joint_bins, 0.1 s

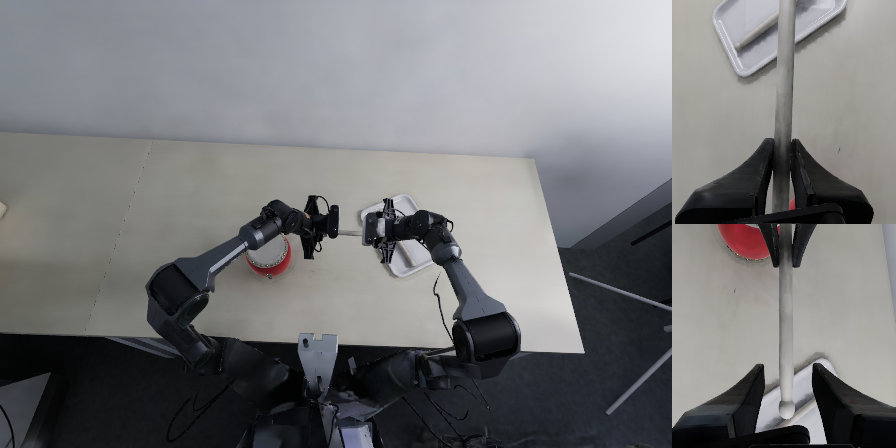R joints 17 86 -62 32 50 -95, 313 -122 196, 29 48 -83, 94 1 33, 40. L joints -40 100 -76 -9 45 60, 318 12 179, 30 -36 -88, -95 1 -32, 13. Camera -120 -38 1068, 46 1 -89, 6 -100 1

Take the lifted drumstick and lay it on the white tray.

129 130 128 129 127 127 95 128 128 128 128 128 128 0
